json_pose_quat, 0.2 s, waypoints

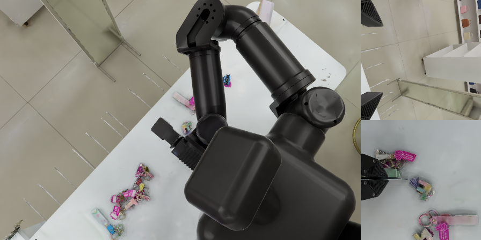R 155 -58 67, -3 -21 -98, -6 -97 21, 3. L 374 438 252, 75 -31 -58, -39 -92 -1, 103. Camera 161 29 1007, 10 -13 -99, -81 -59 0
{"right": {"position": [0.155, -0.058, 0.067], "rotation": [0.107, 0.994, -0.033, -0.012], "gripper": 0.003}, "left": {"position": [0.374, 0.438, 0.252], "rotation": [0.086, 0.870, -0.183, 0.449], "gripper": 0.103}}

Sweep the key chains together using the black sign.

{"right": {"position": [0.162, -0.016, 0.067], "rotation": [0.096, 0.994, -0.051, -0.006], "gripper": 0.000}}
